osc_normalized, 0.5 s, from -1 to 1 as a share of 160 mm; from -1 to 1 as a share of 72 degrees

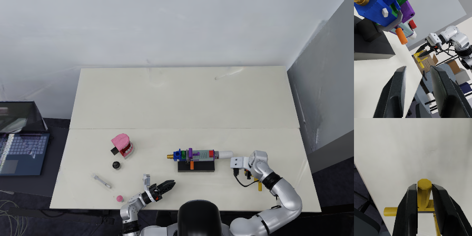R 253 -239 90, -7 4 -100, 98 -19 -7, 16. L 212 85 109, 46 -88 10, -48 -16 86, 27. Camera -9 57 1138, 45 0 -89, -2 -100 -1

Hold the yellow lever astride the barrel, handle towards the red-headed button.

[-0.081, 0.791, 0.203, 0.336, 0.079, -0.068, 1.00, -0.041, -0.153, 0.073, 0.056, -0.279, -0.167, 0.31]
